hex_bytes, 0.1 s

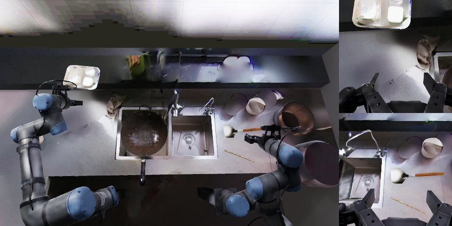R 490 1000 212, -1 88 47, 100 1 1, 88. L -546 1090 424, -1 93 36, 100 1 -2, 77. Camera 1413, 3 95 32, 100 -3 0

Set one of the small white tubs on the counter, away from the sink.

8008008008008008000008FB7EF8F88057C4806202
